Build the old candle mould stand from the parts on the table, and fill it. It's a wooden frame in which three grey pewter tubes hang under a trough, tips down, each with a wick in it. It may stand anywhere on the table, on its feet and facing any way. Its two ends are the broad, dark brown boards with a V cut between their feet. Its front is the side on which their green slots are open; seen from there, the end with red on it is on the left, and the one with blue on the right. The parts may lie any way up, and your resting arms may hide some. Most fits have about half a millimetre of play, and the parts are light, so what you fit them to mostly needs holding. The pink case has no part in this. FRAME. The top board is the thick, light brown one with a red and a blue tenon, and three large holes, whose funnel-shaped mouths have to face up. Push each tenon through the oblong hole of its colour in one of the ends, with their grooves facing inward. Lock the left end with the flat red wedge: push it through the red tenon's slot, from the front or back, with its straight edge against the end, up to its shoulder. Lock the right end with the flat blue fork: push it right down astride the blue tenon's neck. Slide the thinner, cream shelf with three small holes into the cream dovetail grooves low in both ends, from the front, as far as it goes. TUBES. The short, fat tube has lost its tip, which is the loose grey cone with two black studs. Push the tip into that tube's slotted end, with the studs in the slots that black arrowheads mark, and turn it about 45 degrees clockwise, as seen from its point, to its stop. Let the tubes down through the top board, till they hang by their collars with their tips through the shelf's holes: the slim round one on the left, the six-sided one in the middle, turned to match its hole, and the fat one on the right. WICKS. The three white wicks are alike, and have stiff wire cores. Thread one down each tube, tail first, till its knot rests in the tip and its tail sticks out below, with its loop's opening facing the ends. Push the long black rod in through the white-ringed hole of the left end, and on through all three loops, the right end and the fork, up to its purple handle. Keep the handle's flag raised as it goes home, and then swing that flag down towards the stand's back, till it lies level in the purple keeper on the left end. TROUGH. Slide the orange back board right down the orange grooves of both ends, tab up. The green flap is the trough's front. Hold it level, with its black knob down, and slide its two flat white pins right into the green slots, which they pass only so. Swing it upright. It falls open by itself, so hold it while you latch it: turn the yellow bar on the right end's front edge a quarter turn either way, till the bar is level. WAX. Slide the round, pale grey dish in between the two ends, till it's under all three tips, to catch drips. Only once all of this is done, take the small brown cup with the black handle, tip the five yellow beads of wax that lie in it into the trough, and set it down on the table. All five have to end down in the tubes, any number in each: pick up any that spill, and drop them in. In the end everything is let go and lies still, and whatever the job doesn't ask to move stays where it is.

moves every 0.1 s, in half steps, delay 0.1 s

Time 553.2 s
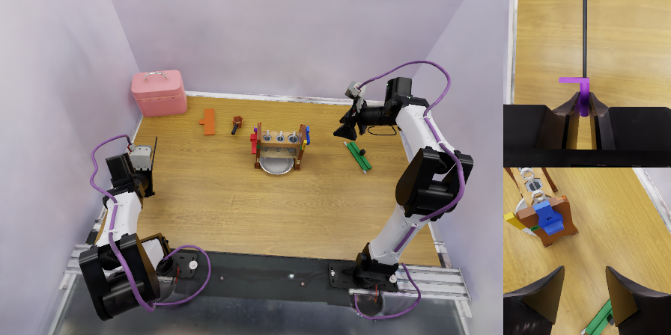C557 R571666400426553543547494588058 L410698359490572569599510505012

R443530462488440507500 L528456560530554532490
R437526457487440513500 L530456560530554532490
R421528456487448515500 L531456562532554532490
R404532455487456517500 L534458560532554532490
